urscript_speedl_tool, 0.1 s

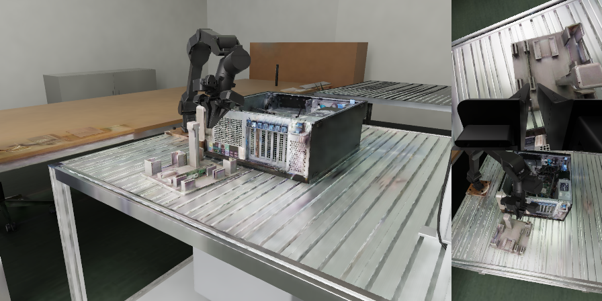R -44 221 941, -28 87 -40, -57 18 80, 9. Camera 373, 0 30 95, 100 0 0

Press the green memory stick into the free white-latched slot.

speedl(in_tool([-0.033, 0.003, 0.055, 0.00, 0.00, 0.00]), a=5)
rq_move(225)
